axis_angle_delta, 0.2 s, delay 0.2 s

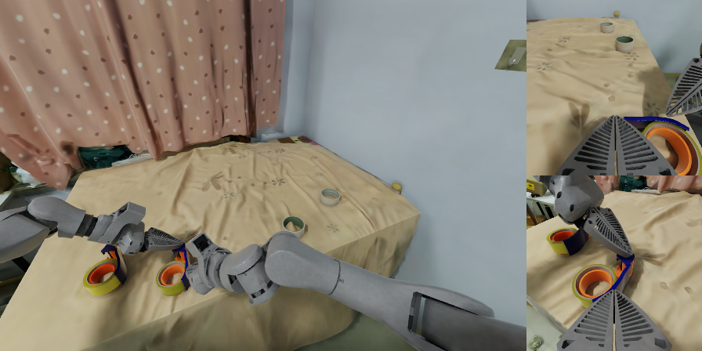R 428 245 64, 45 59 -67, 79 -61 -1, 0. L 514 312 73, 29 -69 -66, -92 -39 0, 0. Base. Camera 48 25 645, 84 0 -55, 0 -100 -1

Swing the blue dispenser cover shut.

right position: -1.4 -3.8 5.2; rotation: 0.60 0.20 -0.77 0.2
left position: -0.2 0.2 -0.4; rotation: 0.65 0.73 0.20 0.6
base: 0.0 0.0 0.0
